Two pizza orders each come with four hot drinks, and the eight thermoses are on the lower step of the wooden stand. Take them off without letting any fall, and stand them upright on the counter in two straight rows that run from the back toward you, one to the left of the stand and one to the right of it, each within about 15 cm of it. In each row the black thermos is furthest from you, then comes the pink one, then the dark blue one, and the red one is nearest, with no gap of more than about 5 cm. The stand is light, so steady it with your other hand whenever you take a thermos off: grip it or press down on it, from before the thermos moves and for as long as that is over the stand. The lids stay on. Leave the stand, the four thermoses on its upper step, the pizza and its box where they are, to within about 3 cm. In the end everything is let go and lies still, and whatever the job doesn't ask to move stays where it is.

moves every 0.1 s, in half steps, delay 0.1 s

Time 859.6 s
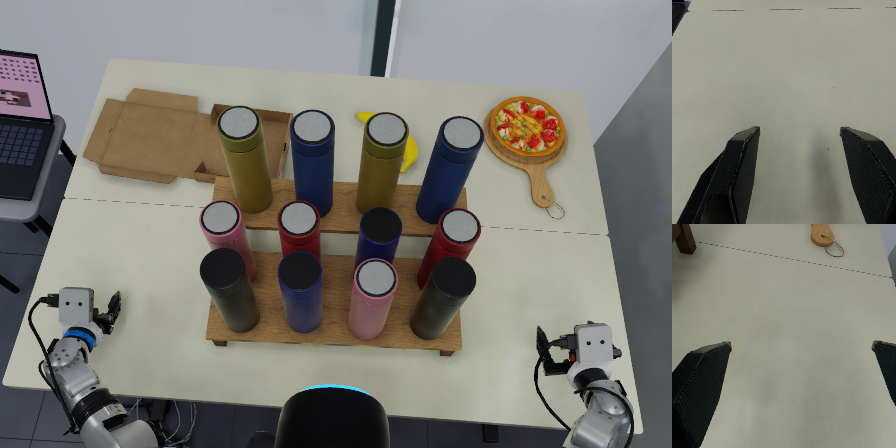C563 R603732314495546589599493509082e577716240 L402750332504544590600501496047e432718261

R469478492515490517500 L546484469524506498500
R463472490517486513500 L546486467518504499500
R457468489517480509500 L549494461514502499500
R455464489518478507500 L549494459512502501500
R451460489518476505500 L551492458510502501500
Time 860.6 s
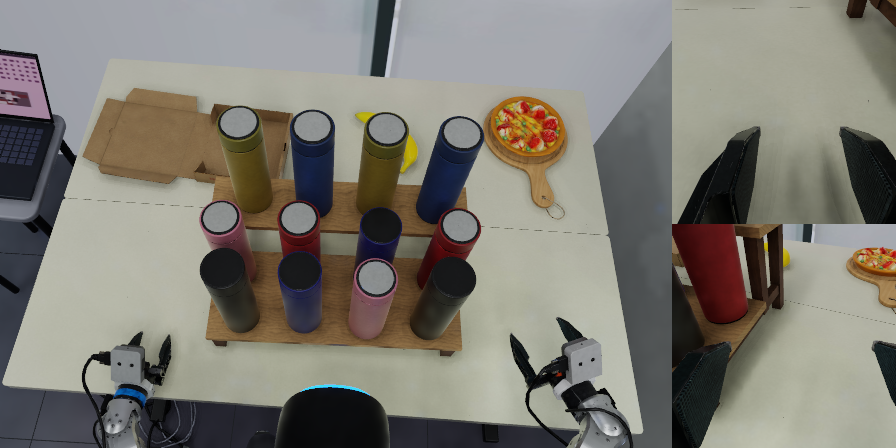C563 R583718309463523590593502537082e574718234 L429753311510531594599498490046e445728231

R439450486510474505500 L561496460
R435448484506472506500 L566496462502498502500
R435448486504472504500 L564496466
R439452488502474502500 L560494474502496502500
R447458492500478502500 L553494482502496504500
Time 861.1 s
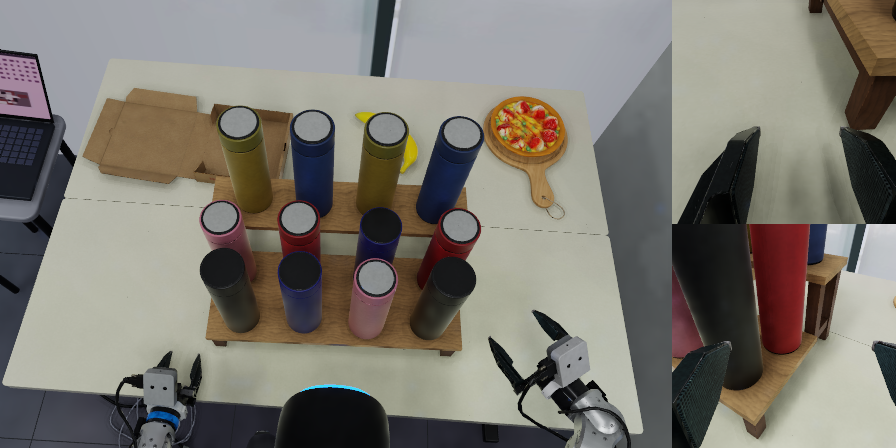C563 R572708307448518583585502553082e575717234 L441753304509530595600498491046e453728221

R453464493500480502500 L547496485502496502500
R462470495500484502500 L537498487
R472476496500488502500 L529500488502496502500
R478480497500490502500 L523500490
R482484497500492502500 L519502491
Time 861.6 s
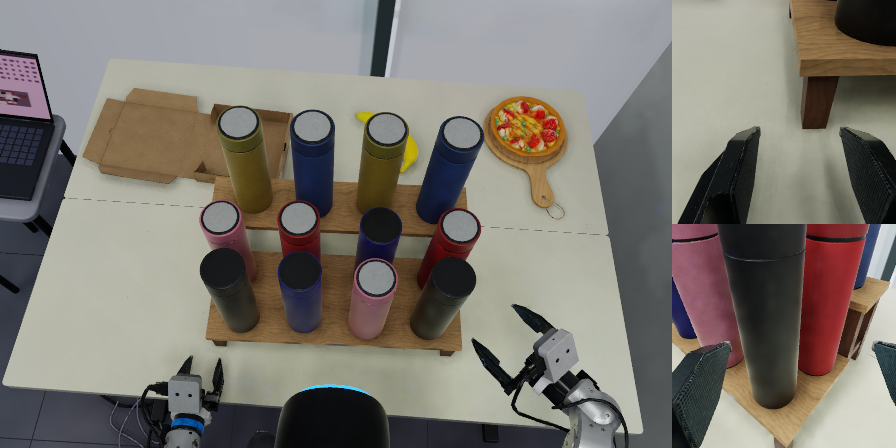C563 R563701306437517576577502564082e577714236 L451752302507528596600499493046e459727217

R484486497498494502500 L515500491
R484488499498494500500 L515502491500496500500
R484486499 L515500491
R486488499500494500500 L515500491
R490490499 L509500491
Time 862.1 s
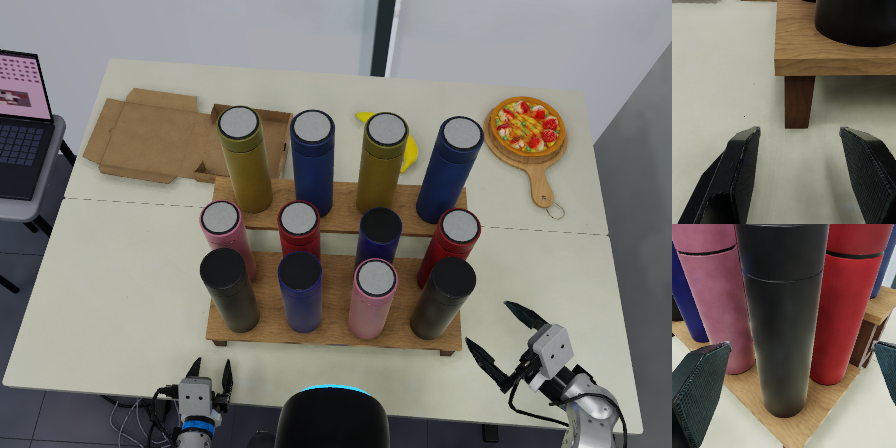C563 R560699306434518573574502567082e578712237 L454751302506527596600499494046e462727216

R494494500 L506502494
L502502494
L502502494
L500502494
L499504492
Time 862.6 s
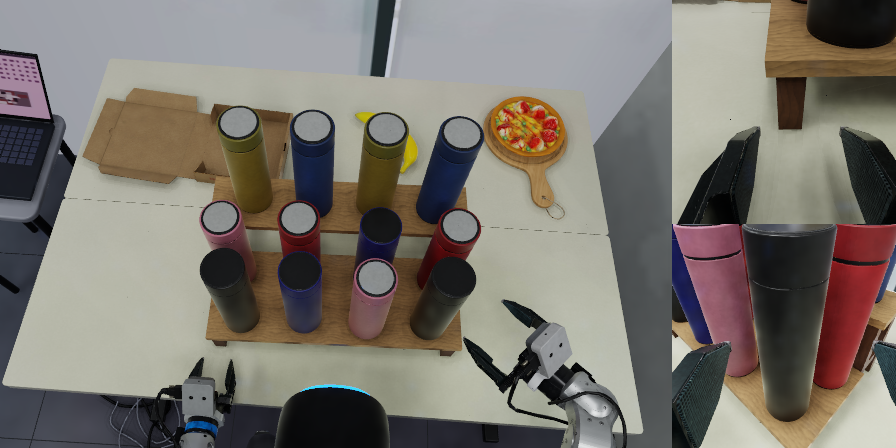C563 R559698306433518572574502568082e579712237 L455751302506527596600499494046e462726216

L500502494
hold
hold
hold
hold
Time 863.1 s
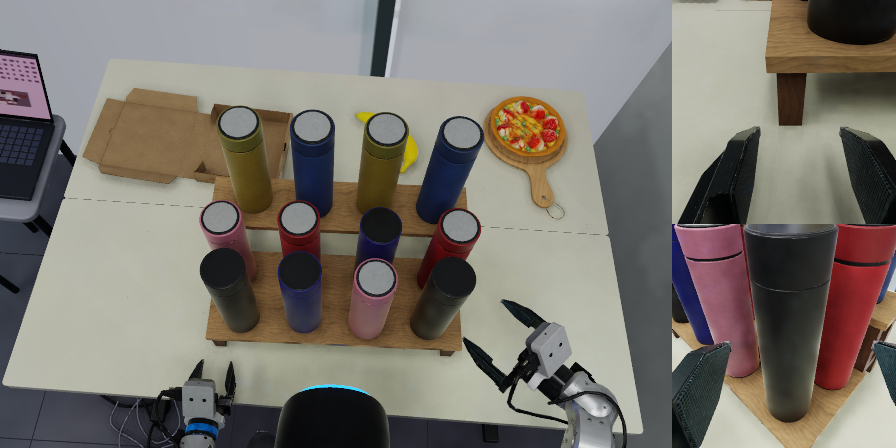C563 R559698306433518572573502568082e579712238 L455752301505527596600499495046e463727216

R490502505 L498514524502498500500
R481502511 L495526548
R468506524 L496528566
R462510533 L496526564498498500500
R457514541 L497520550
R455516543 L498514536
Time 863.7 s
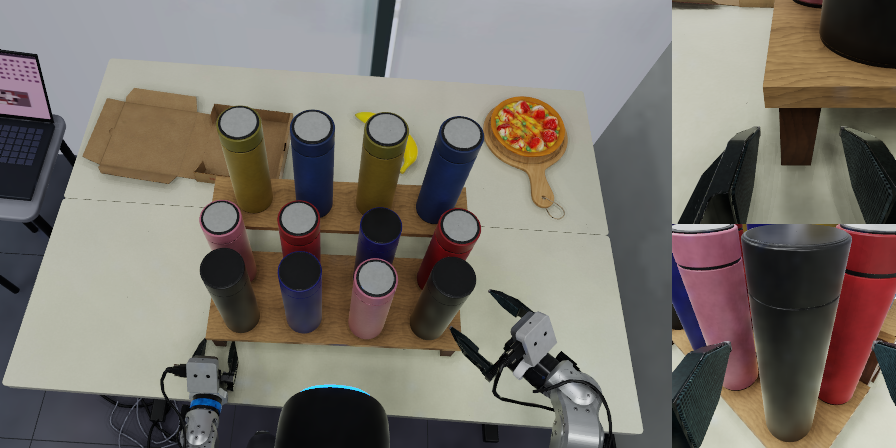C563 R554698311433517572574501568082e579713241 L455754313504524597600499496046e461733225

R470516528 L499510518
R474516524 L501504508498500500460
R476512526 L500502502498500500460
R479508521 L500500502498500500468
R485510515 L500500504500500500481
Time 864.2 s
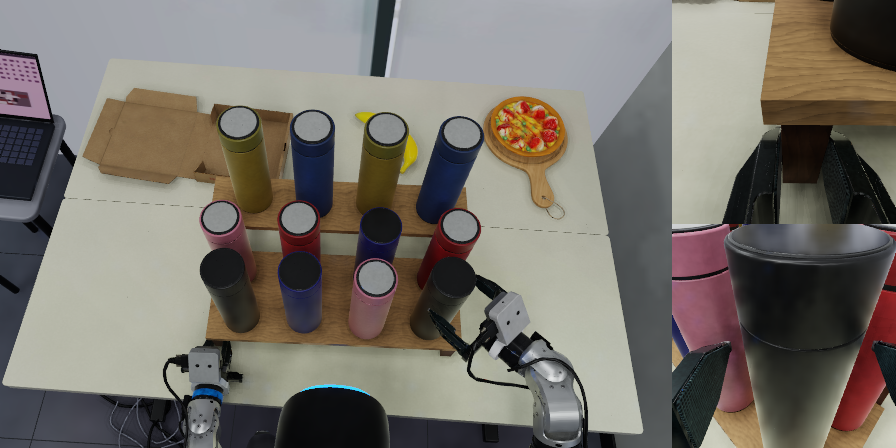C563 R547700317433518572573501568082e579714248 L455756316504526596600499496020e460735229

R489508515 L500498504500500500481
R493504511500500502460 L500500502500500500481
R496504506500500502460
R502504504500502502460
R500502502500502500460
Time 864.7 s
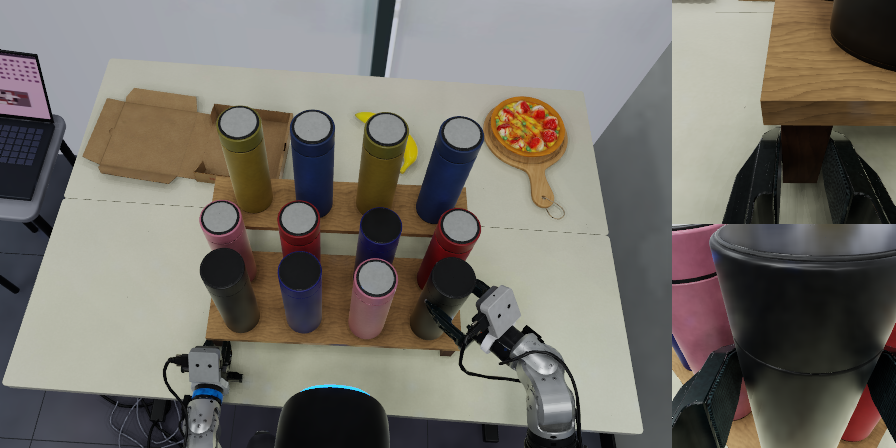C563 R545701319432518572573502568063e578714250 L455756316504526596600499496020e460735229

R500502502500502500460
R500502500500500500460
R500494500
R500488500
R500486500 L500500502
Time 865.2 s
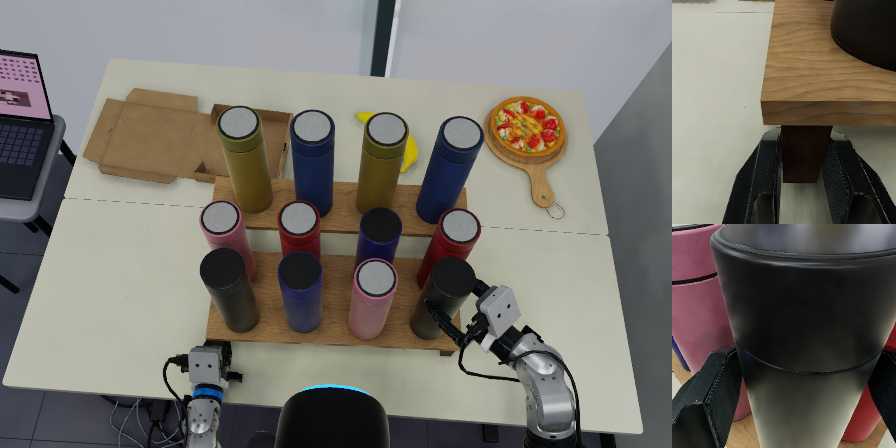C563 R545701320433518572573502568063e578714250 L455756316504526596600499496020e460735229

R502482500
R502476500
R502470500
R502466502
R502468502506500502490
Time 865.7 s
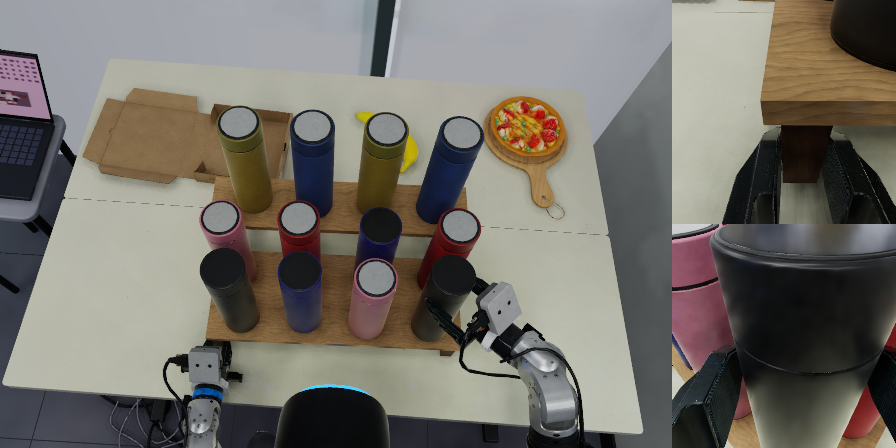C563 R545699319433520571573504568063e579713252 L455756316504526596600499496020e460735229

R502476502
R502480500
R502482500506500502490
R502482500506500502490
R502482502506500500490
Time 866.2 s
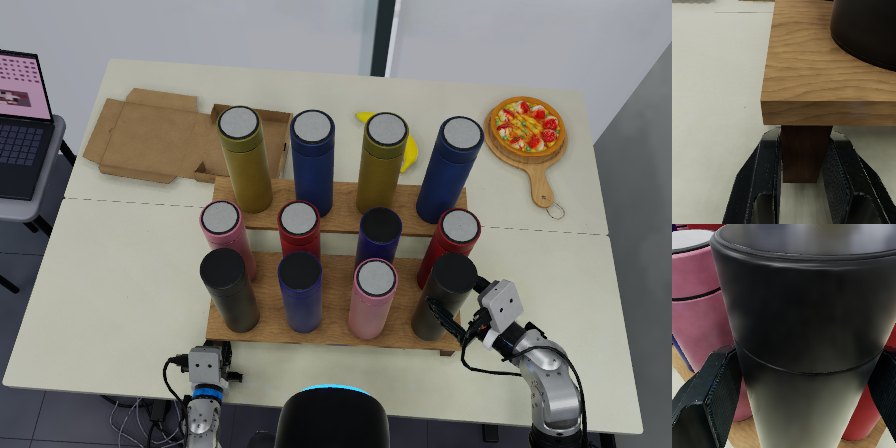C563 R545698319433520571573504568063e579712252 L455756316504526596600499496020e460735229

R502482502506500500490
R500486502506500500490
R500492500
R500494500
hold
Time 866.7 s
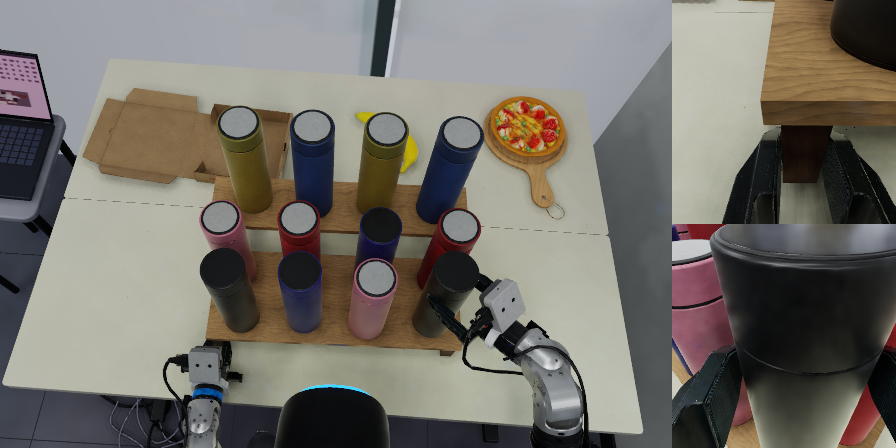C563 R545696320433519572573503568063e580711253 L455756316504526596600499496020e460735229

hold
hold
R516498501500506500490
R532498502500510500490
R561498508500520500490
R579498517500526500490
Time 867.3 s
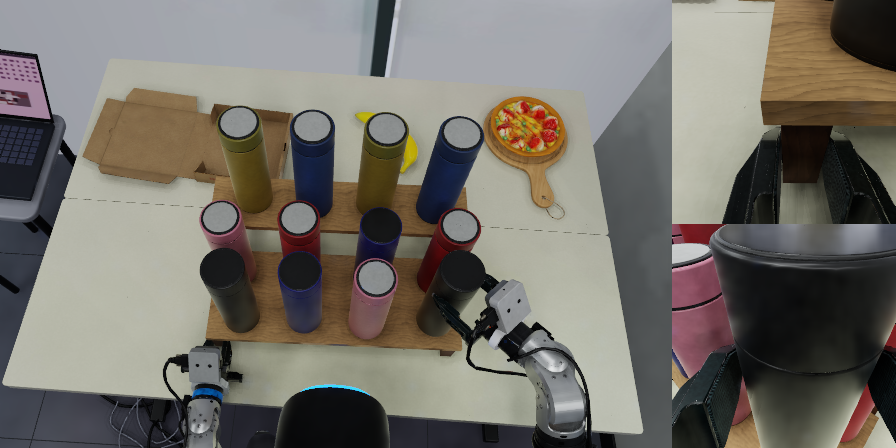C563 R548696320435518574575503566063e580711252 L455756316504526596600499496020e460735229

R571498517500524500490
R568500528500526500490
R569506537500526498490
R563506538500526498490
R559516548498526498490
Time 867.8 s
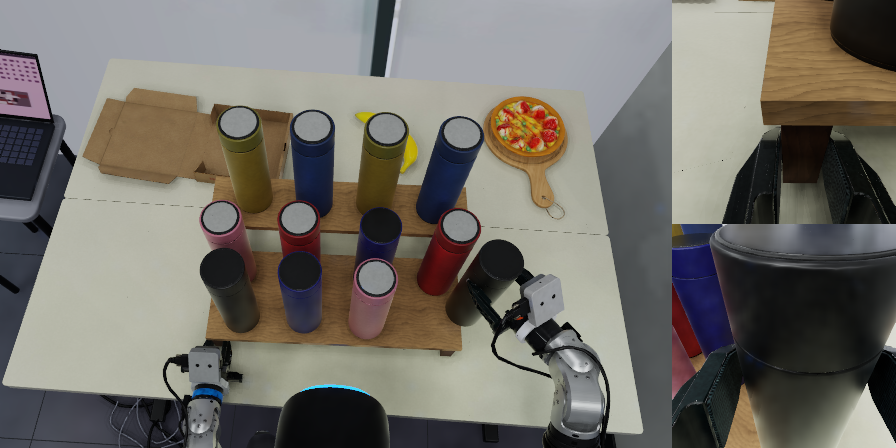C563 R563695325450517585586503551063e580710251 L455756316504526596600499496020e460735229

R554520557498526498490
R550522557498526498490
R548532559496528498490
R542540563496526500490
R538540564498524498490
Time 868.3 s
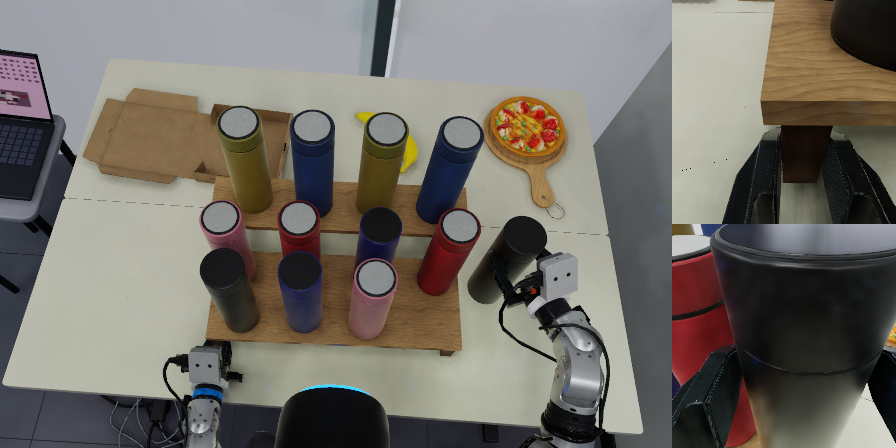C563 R574699338468517593595504532063e579710258 L455756316504526596600499496020e460735229

R536546562498524496490
R534550562498524496490
R530548560498522496490
R523548551498518496490
R519542541498516496490
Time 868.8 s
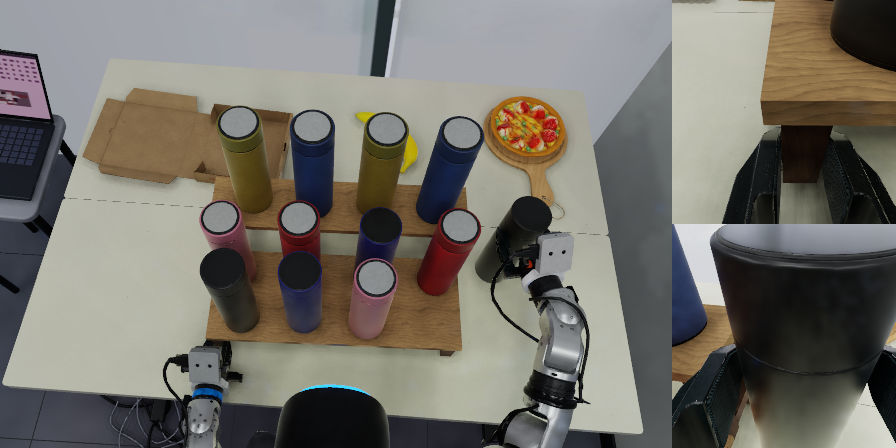C563 R582709351485518597599504514063e575712266 L455756316504526596600499496020e460735229

R510538533500512496490
R506526528500508496490
R503518522502506496490
R499514516
R495512510
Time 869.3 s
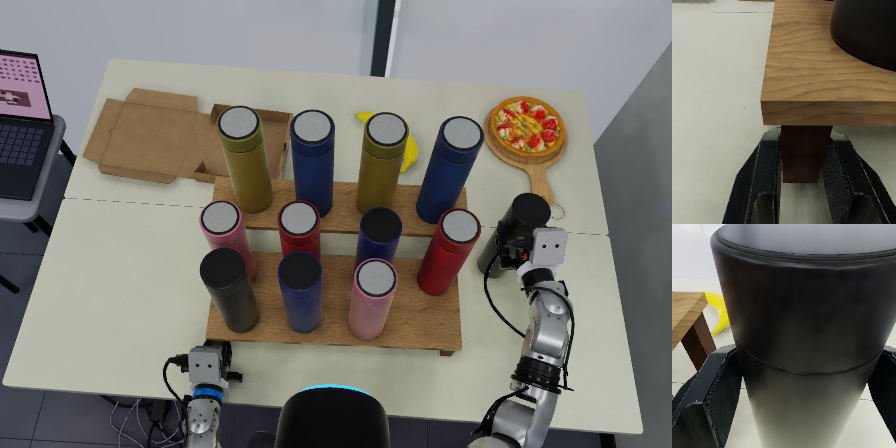C563 R585717356493520598600504506063e572714270 L455756316504526596600499496020e460735229

R493508509
R491506509502498496490
R489508509
R488510507
R488510505
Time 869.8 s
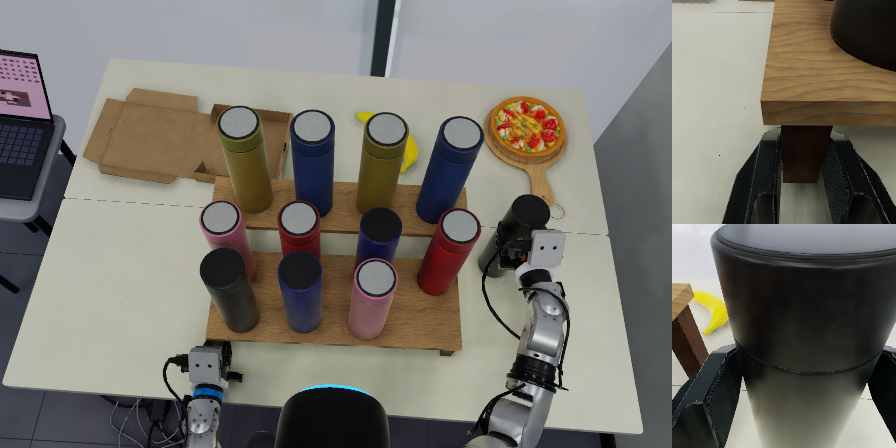C563 R586718357495518598600503505063e571715271 L455756316504526596600499496020e460735229

R486508505
R486508503
R486508503
R486508503
R486508503
R488508503
R490508501
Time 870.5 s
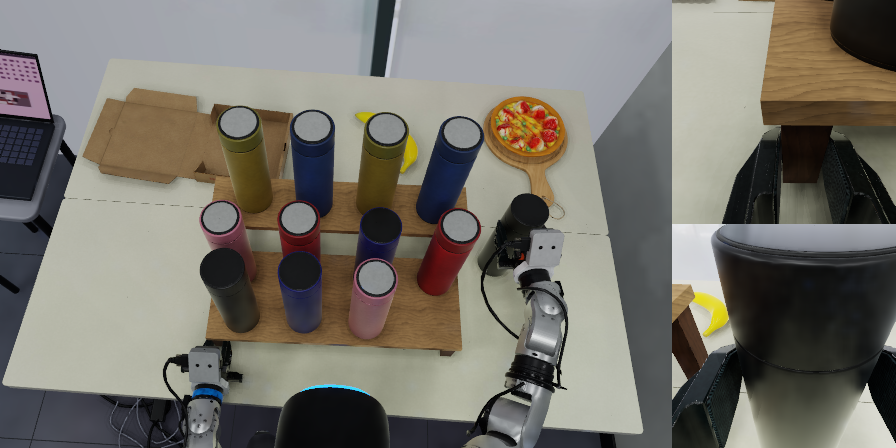C563 R585718357495517598600502505063e570715271 L455756316504526596600499496020e460735229

R492508501
R496508500
R498506500
R500506500
R500506498
R500506498
R500506498
R500506498
R500506498
R500506498
R500504500
R500504500
R502504500
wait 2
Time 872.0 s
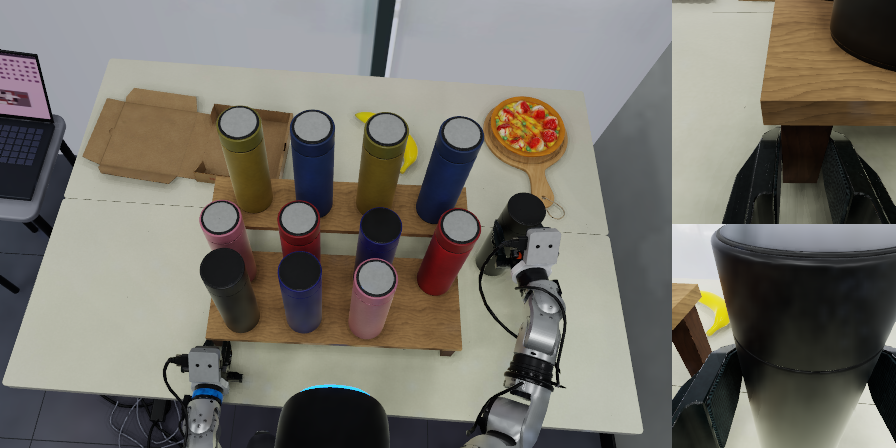C563 R584718357494517598600502506063e570715272 L455756316504526596600499496020e460735229

hold
hold
R500502500500500500520
R500502500500500500520
R500500500500500498517
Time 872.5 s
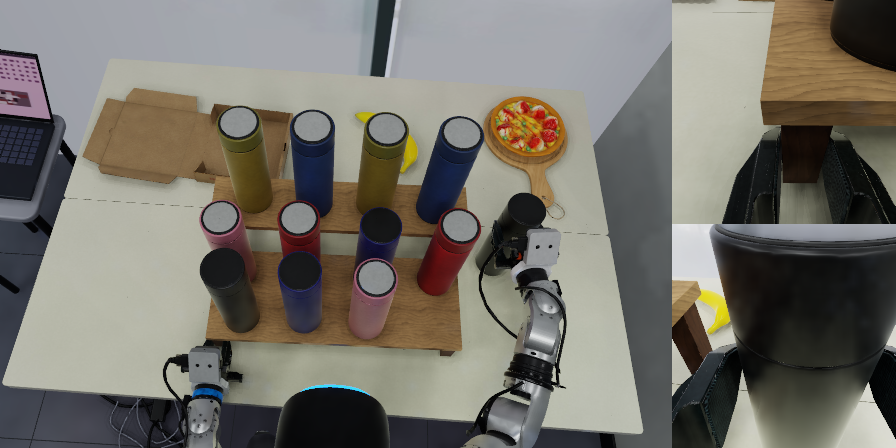C563 R584721357493520598600504507072e570715272 L455756316504526596600499496020e460735229

R506472504510502493500
R506472504510502495500
R504476504508500497500
R502486502
R503490486506498500500
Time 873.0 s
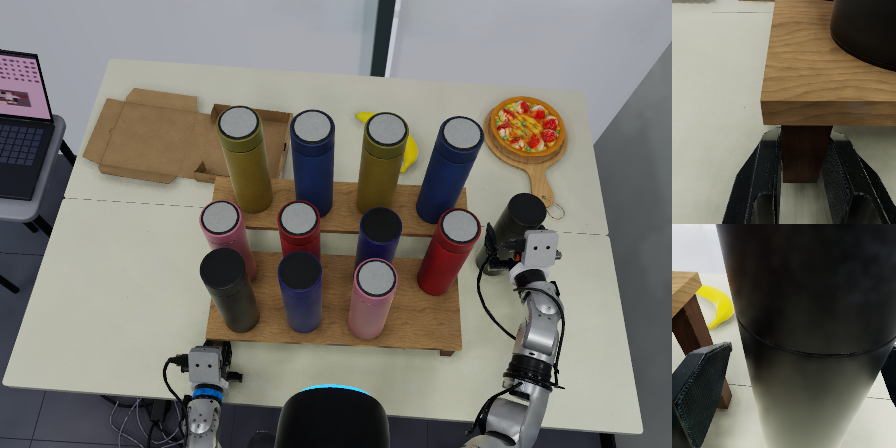C563 R584720357493519598600502507081e570716270 L455756316504526596600499496020e460735229

R504492468508494499500
R497490454512490499500
R491484451514488503500
R485482449514484503500
R480480447514482503500
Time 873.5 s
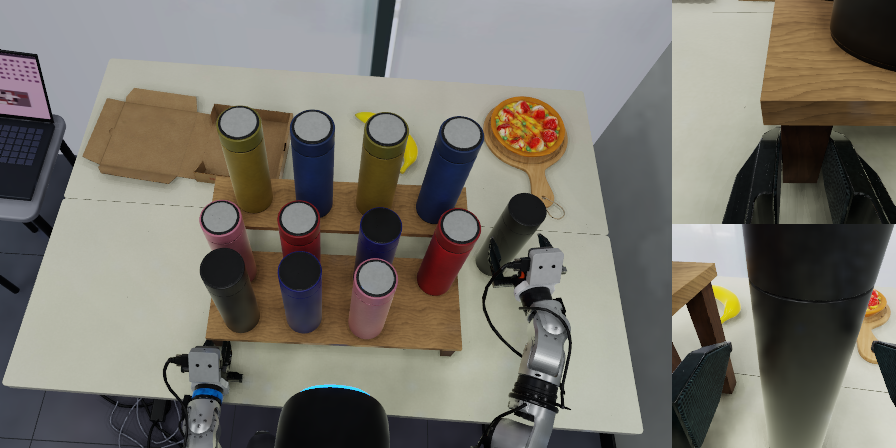C563 R584720349488514598599501512081e572718263 L455756316504526596600499496020e460735229

R470478442514478503500
R460476435514476503500
R446474435514472505500
R440474440512470505500
R442476448510474505500
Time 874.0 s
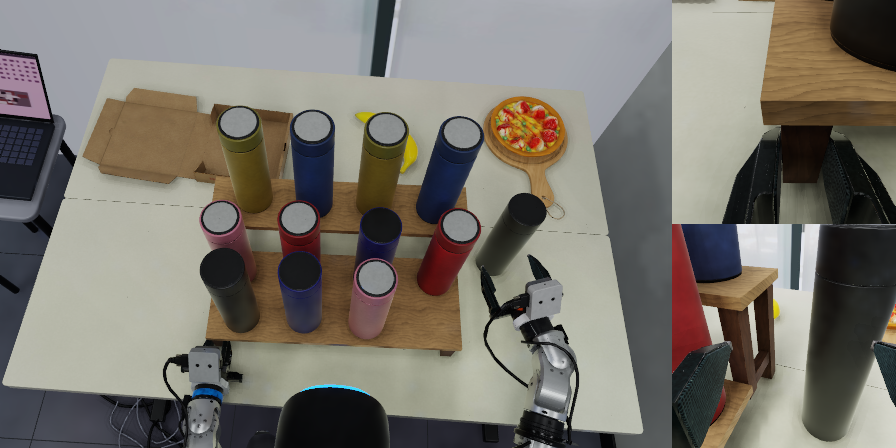C563 R574717335469505595595501531081e573721251 L455756316504526596600499496020e460735229

R441480450506474504500
R437482450502474504500
R435484450500474504500
R433482452498474504500
R431482455498474502500
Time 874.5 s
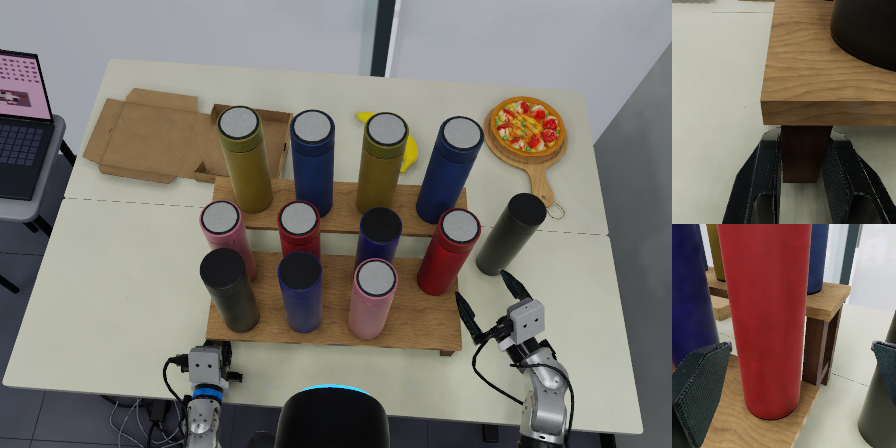C563 R562713326452502588588500548081e573721243 L455756316504526596600499496020e460735229

R431484457496476502500
R431484457496476500500
R429484459494476500500
R431486461494476500500
R437490464492478501500
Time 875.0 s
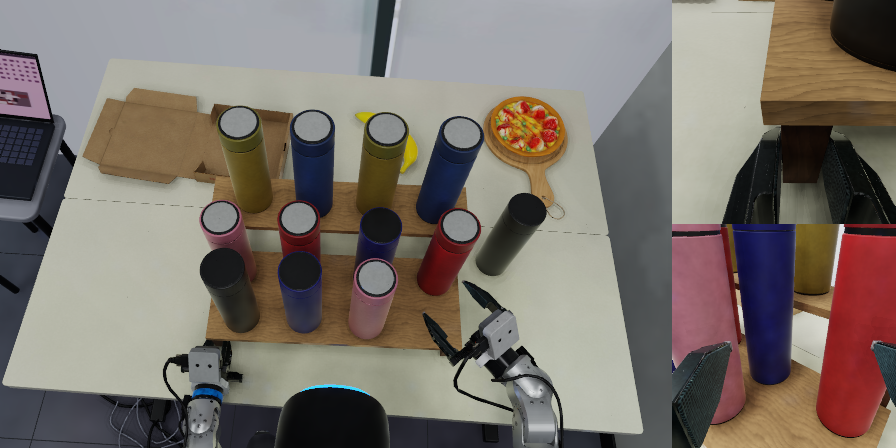C563 R546708317436503577577500564081e574720240 L455756316504526596600499496020e460735229

R448494469492482499500
R458498475492486499500
R466500478492490501500
R473500484492492501500
R477500488492494501500
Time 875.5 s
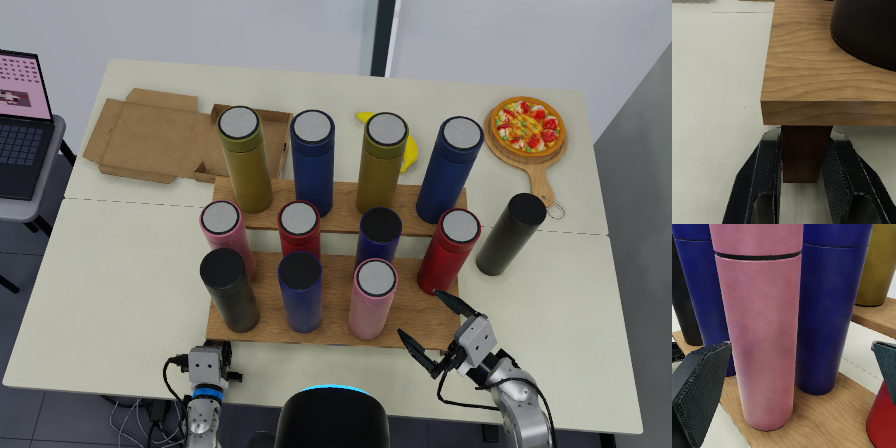C563 R535705311426506567567500574081e575718240 L455756316504526596600499496020e460735229

R483502491494496500500
R485504491494496500500
R487506493494496500500
R487506493492496501500
R487506493492496501500
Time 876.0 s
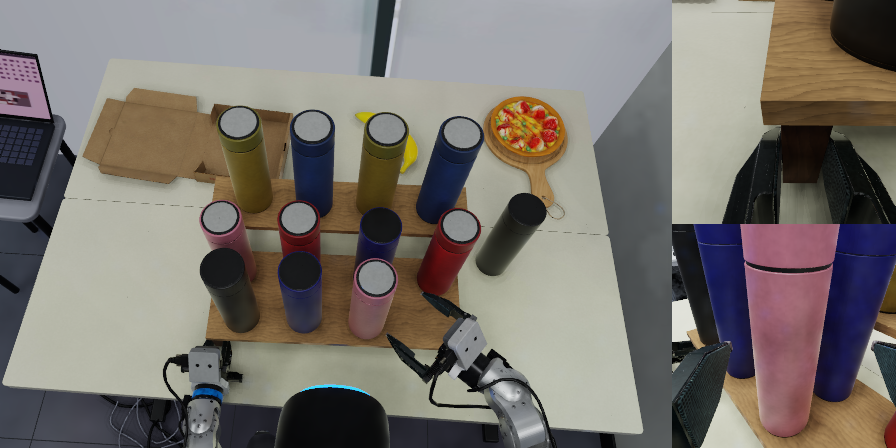C563 R531703309424507565565499576081e576717241 L455756316504526596600499496020e460735229

R494506494492498503500
R498508498494500502500
R502508500494502502500e504492494
R504508500494502502500e504492494
R504508500494502502500
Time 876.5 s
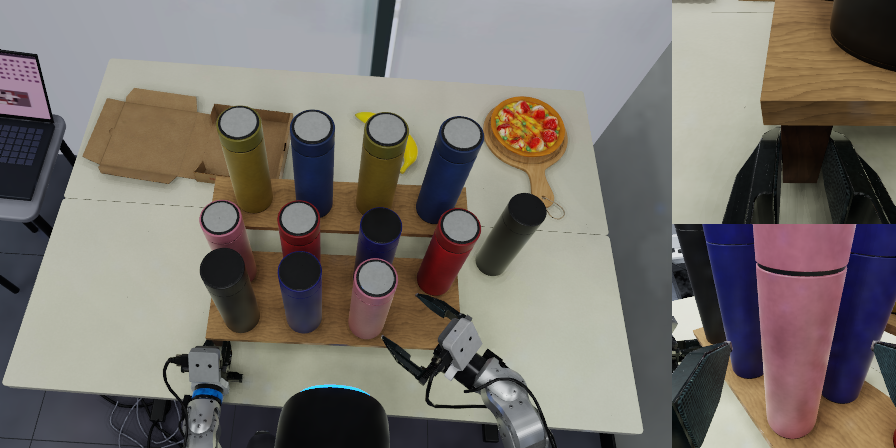C563 R529703309423509563563499577081e577716242 L455756316504526596600499496020e460735229

R504508500494502504500
R504508502
R504506502
R504502502
hold
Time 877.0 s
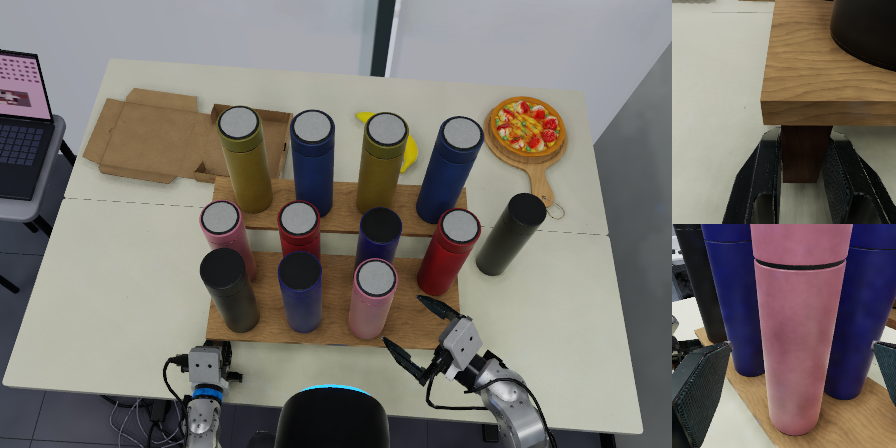C563 R530704309423509563564502577081e577716241 L455756316504526596600499496020e460735229

hold
hold
R489500511
R476500524
R458504535
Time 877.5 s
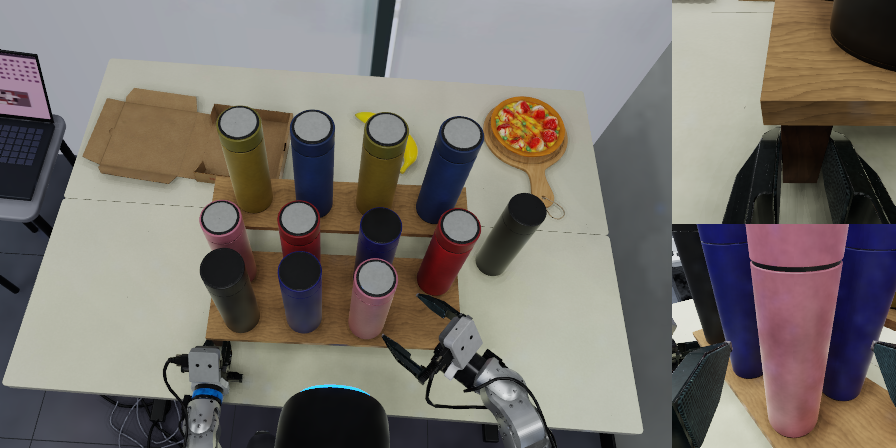C563 R529704310424508564564502577081e577716242 L455756316504526596600499496020e460735229

R453510539
R466512526
R470516524
R472512524
R477506520
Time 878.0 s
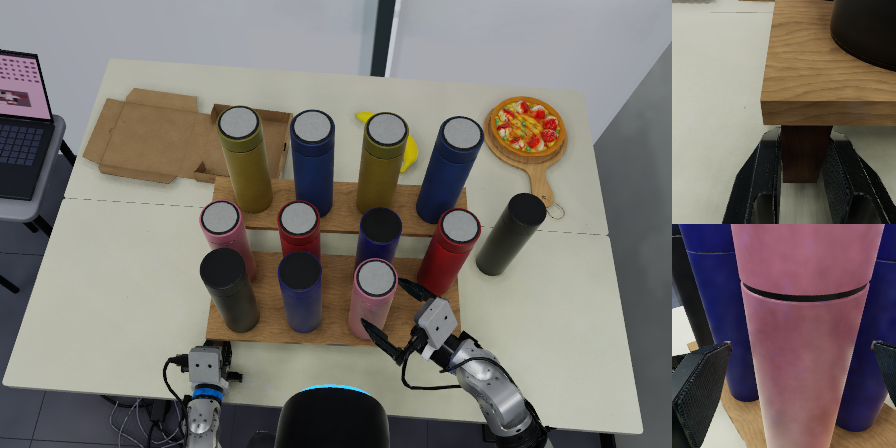C563 R520704317423508563564503577081e576718253 L455756316504526596600499496020e460735229

R485508513
R487506513
R489500509502498498460
R494500504502498498460
R498500502502500498460
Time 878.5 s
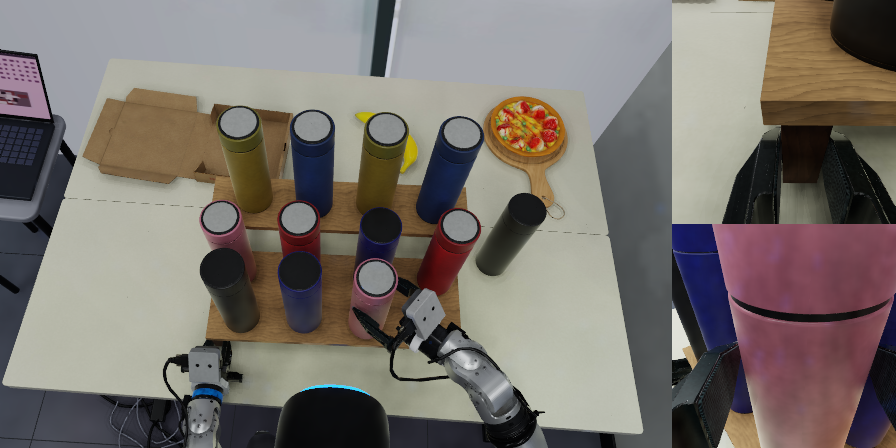C563 R518705319423509563564504577066e574719257 L455756316504526596600499496020e460735229

R498500502502500498460
R498500502502500498460
R498500500502500498460
R500492502
R500484502
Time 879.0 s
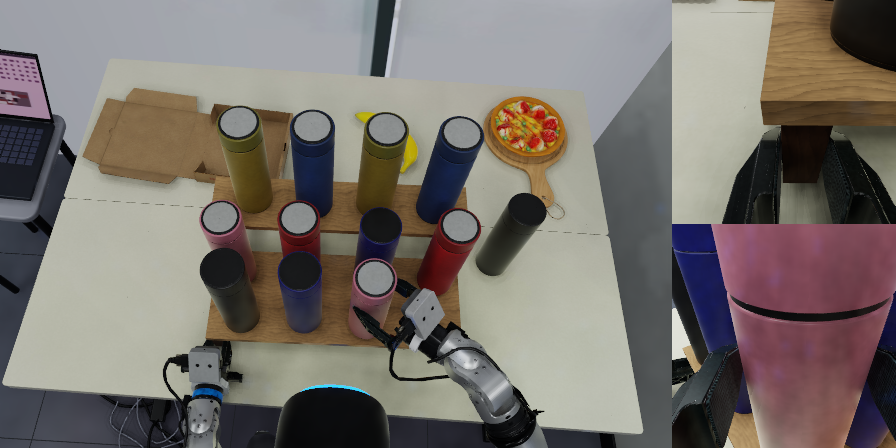C563 R517705319423509563563503578064e574718258 L455756316504526596600499496020e460735229

R500470500
R502458500
R500460496
R498470496506498504490
R498482498
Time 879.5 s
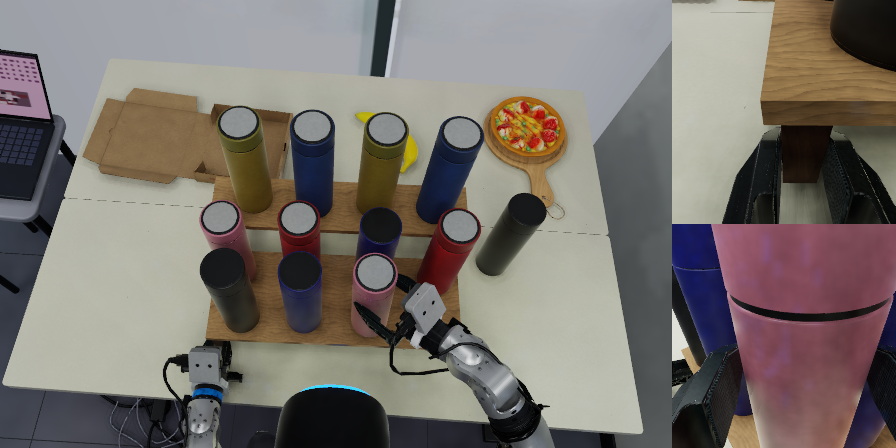C563 R518702320424512563564503577064e575716260 L455756316504526596600499496020e460735229

R498482498506498504490
R498480498506498504490
R500482498506500504490
R500482500506500502490
R500488500
R500496500
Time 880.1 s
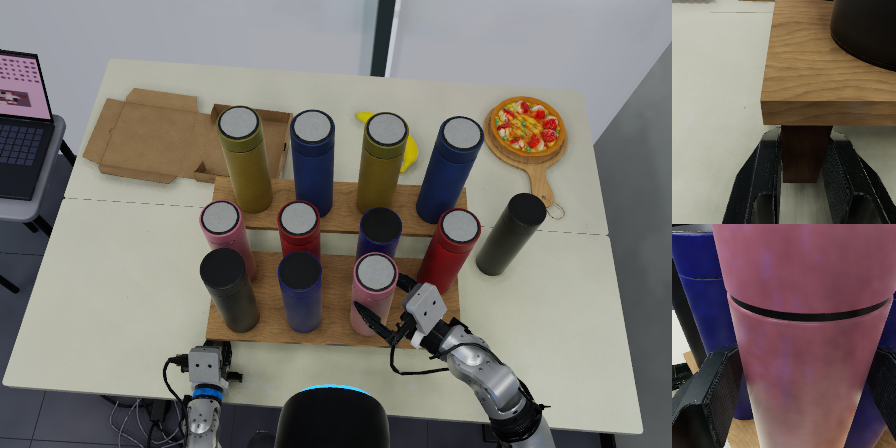C563 R518700319423510563564502577064e575716261 L455756316504526596600499496020e460735229

hold
hold
hold
hold
R518500499500508500490
R538498495500518500490
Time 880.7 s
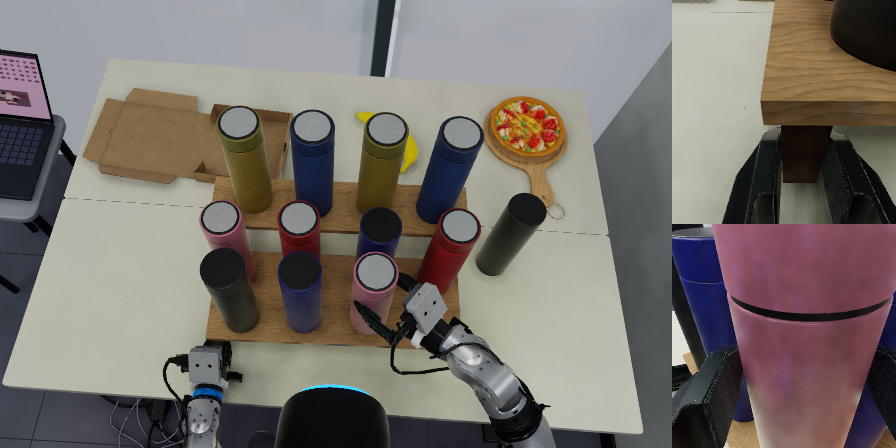C563 R518700319424510564564502577064e575716260 L455756316504526596600499496020e460735229

R562496496500530500490
R576492495502536500490
R554492496502526500490
R556488498502526500490
R566490500502530500490
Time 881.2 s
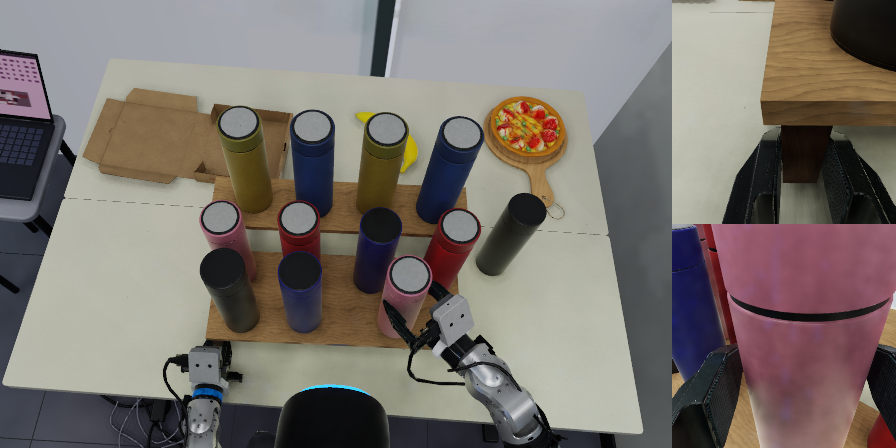C563 R530700319438510578579502562064e577716251 L455756316504526596600499496020e460735229

R554498500500524500490
R558494504502528500490
R566494504500532500490
R587498508500540500490
R589498510500542500490
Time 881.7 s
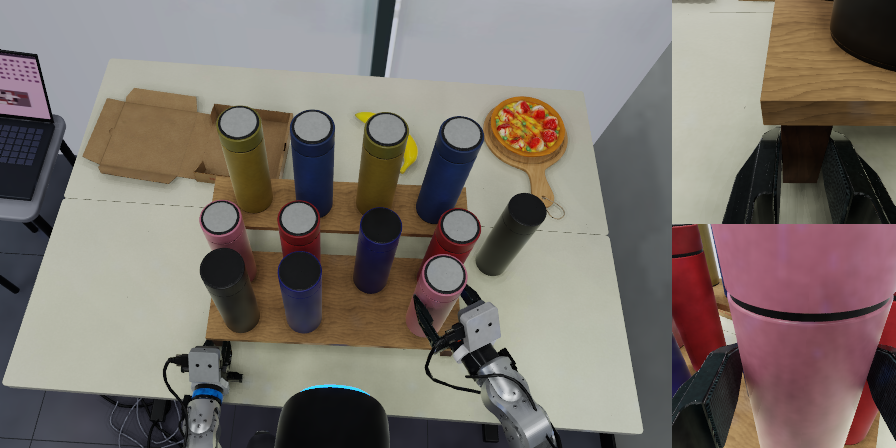C563 R544699319457510590590501543064e578715244 L455756316504526596600499496020e460735229

R589500516500542500490e501494482
R594506522498544500490e503494488
R563506516498530500490
R562506522500530500490
R568512526500532500490
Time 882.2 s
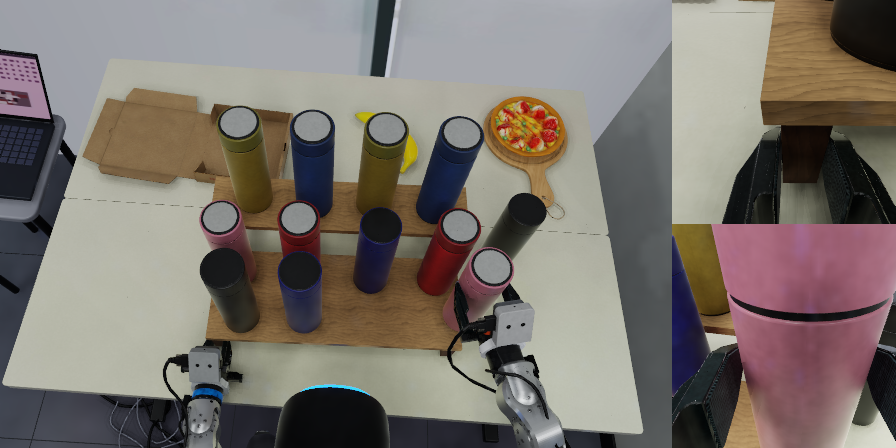C563 R560699322483510598599502517064e578715241 L455756316504526596600499496020e460735229

R556512522500528498490
R556524526498528498490
R558530532498532498490
R552528529498528500490
R546540529496528498490
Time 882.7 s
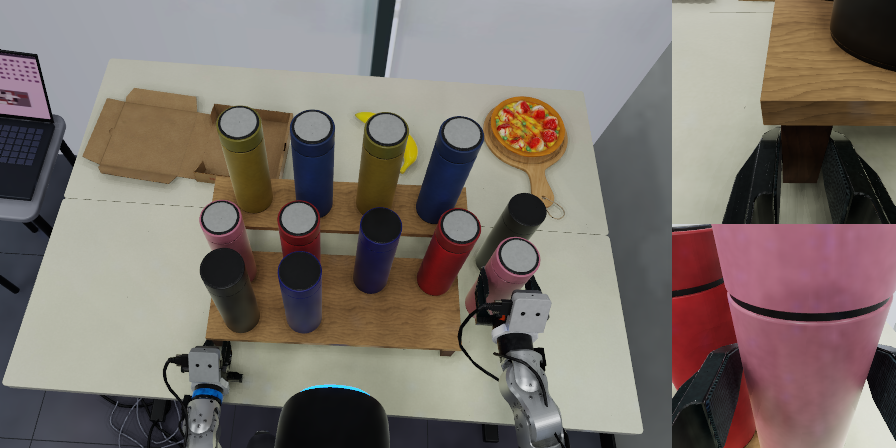C563 R572702328504509599600502495064e577717245 L455756316504526596600499496020e460735229

R544548533498528498490
R542548533498526498490
R534550528498522496490
R524550524500520496490
R519548521500516496490
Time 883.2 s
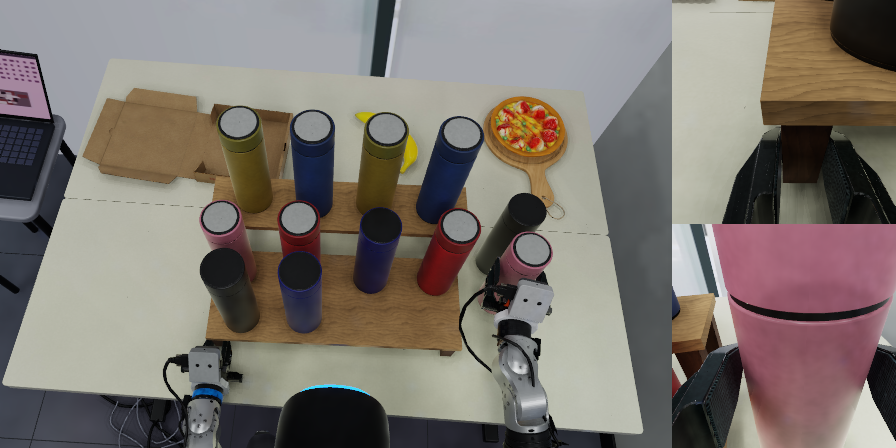C563 R581713334524511596597503475064e573722249 L455756316504526596600499496020e460735229

R515538517500512496490
R511526515500510496490
R503520512500506496490
R499518508
R498516504
